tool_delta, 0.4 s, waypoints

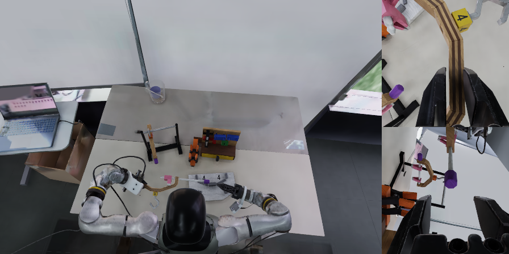R 125 980 287, -94 -7 33, -4 -95 -32, 42. L -204 981 284, 58 82 -1, -48 33 -81, 14. Camera 1136, 0 86 51, 100 0 0

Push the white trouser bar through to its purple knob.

R509500553494497498499 L500500500500500500486
